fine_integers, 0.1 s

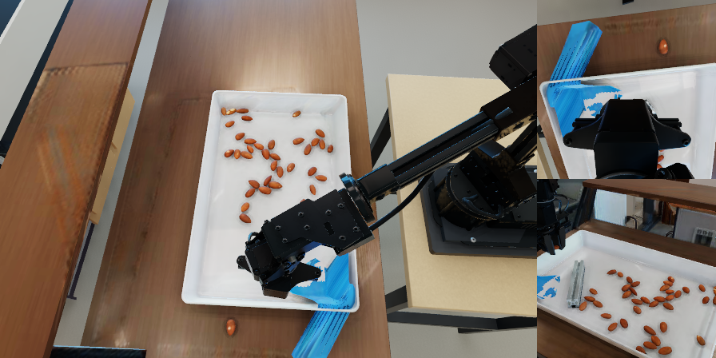R 313 150 76, 1 2 -100, 99 -12 1, 17. Camera 320 241 541, 2 -44 -90, -100 -4 0
31254,14990,7575,-23456,-20841,-345,1664

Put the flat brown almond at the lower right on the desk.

31213,18699,6992,-22891,-21447,-176,172
